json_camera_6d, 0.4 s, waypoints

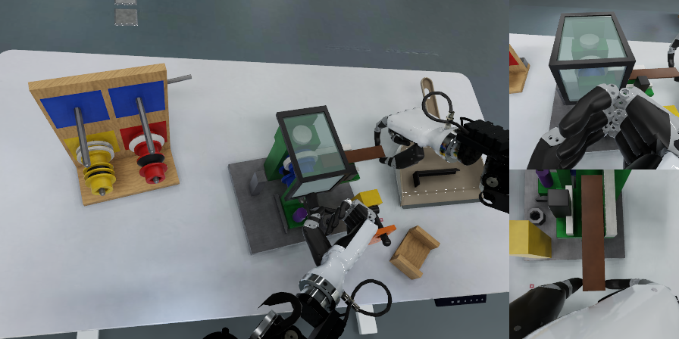R 257 -37 781, -56 36 74, -21 -93 28, 25, tips -33 100 196, -38 150 215, -44 110 161, -64 116 153, -85 122 146. L 119 67 652, -26 -50 83, 97 -10 24, 0, tips 41 119 192, 43 156 203, 46 120 151, 68 124 144, 89 128 137. Camera 762, 18 -40 -90
{"right": {"position": [0.257, -0.037, 0.781], "rotation": [-0.797, 0.000, -0.604, -0.215, -0.935, 0.283], "gripper": 0.025, "thumb": [-0.033, 0.100, 0.196], "index": [-0.038, 0.150, 0.215], "middle": [-0.044, 0.110, 0.161], "ring": [-0.064, 0.116, 0.153], "little": [-0.085, 0.122, 0.146]}, "left": {"position": [0.119, 0.067, 0.652], "rotation": [0.034, -0.858, -0.513, 0.966, -0.103, 0.237], "gripper": 0.000, "thumb": [0.041, 0.119, 0.192], "index": [0.043, 0.156, 0.203], "middle": [0.046, 0.120, 0.151], "ring": [0.068, 0.124, 0.144], "little": [0.089, 0.128, 0.137]}}

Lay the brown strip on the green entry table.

{"right": {"position": [0.236, -0.028, 0.781], "rotation": [-0.798, 0.002, -0.603, -0.219, -0.933, 0.287], "gripper": 0.011, "thumb": [-0.033, 0.099, 0.196], "index": [-0.038, 0.150, 0.215], "middle": [-0.044, 0.110, 0.161], "ring": [-0.064, 0.116, 0.153], "little": [-0.085, 0.122, 0.146]}, "left": {"position": [0.119, 0.067, 0.652], "rotation": [0.034, -0.858, -0.512, 0.966, -0.103, 0.237], "gripper": 0.000, "thumb": [0.041, 0.119, 0.192], "index": [0.043, 0.156, 0.203], "middle": [0.046, 0.120, 0.151], "ring": [0.068, 0.124, 0.144], "little": [0.089, 0.128, 0.137]}}
